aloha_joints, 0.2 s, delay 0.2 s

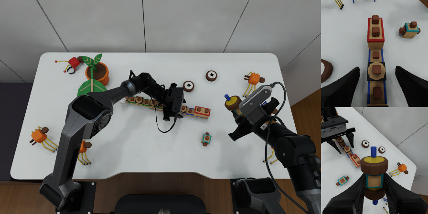R joints 2 45 -36 9 40 -44, 232 -263 248, 68 17 -71, 56 -75 35, 31. L joints -34 139 -94 -58 50 107, 321 -103 45, -17 -69 -71, -97 23 0, 66. Camera -1 -1 854, 38 -1 -93, -2 -100 1
[-0.587, 2.425, -1.645, -1.008, 0.876, 1.869, 0.67, 0.029, 0.777, -0.620, 0.160, 0.704, -0.770, 0.31]

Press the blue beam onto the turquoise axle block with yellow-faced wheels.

[-0.584, 2.429, -1.651, -1.006, 0.885, 1.864, 0.10, 0.029, 0.777, -0.620, 0.160, 0.704, -0.770, 0.00]
